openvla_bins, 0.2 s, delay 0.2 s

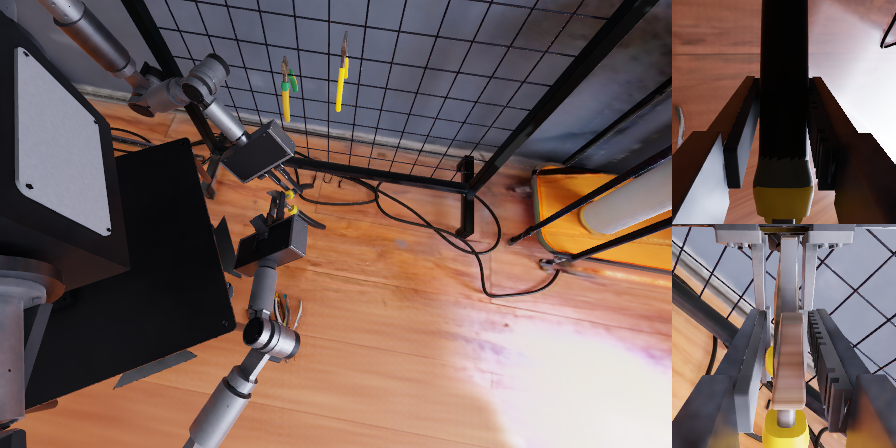R -134 -59 723, 1 -79 61, 82 -34 -46, 18. L -105 -84 798, 56 58 59, 82 -34 -45, 19. Camera 991, 3 -37 -93

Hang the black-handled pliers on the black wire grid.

128 128 128 128 128 128 0 128 127 128 128 127 127 118
